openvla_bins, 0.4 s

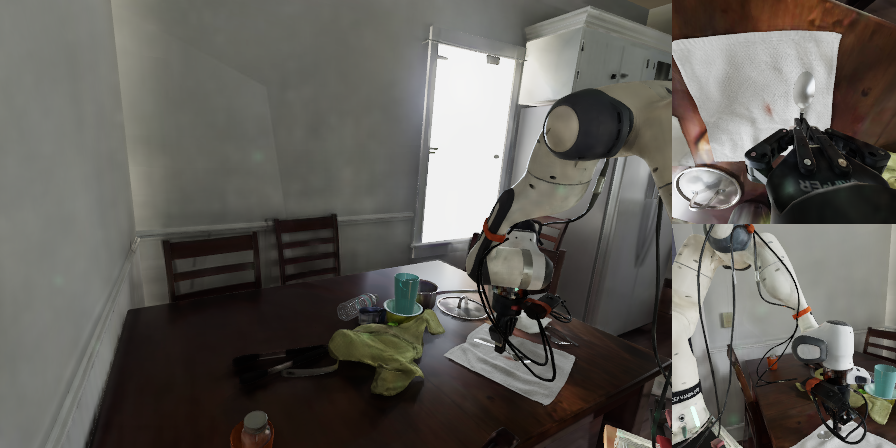R 466 352 931, -3 98 22, -76 12 -63, 9. Camera 586, 3 -98 -21

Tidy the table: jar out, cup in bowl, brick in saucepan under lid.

153 129 150 128 126 127 0
